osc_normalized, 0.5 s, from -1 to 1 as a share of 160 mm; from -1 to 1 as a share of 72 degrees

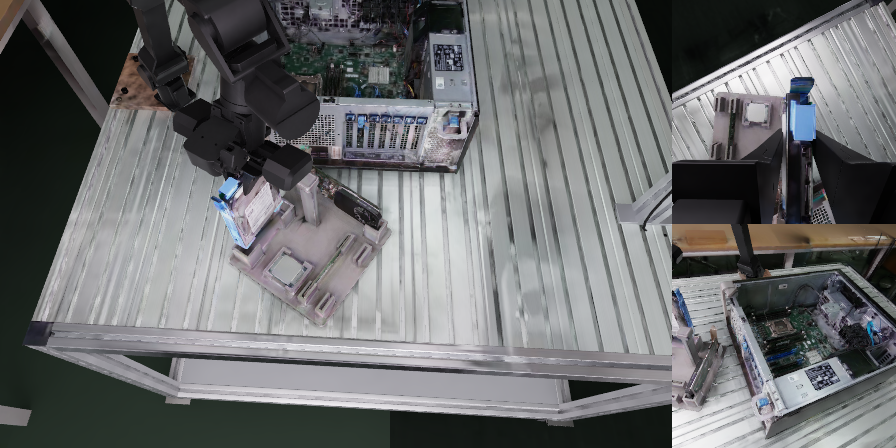R 377 -112 203, 5 -34 -94, -98 -18 1, 20. Camera 710 -277 749, -31 34 -89, 74 67 0

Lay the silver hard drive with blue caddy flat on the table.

[-0.162, -0.214, 0.005, -0.071, 0.059, 0.499, 0.94]
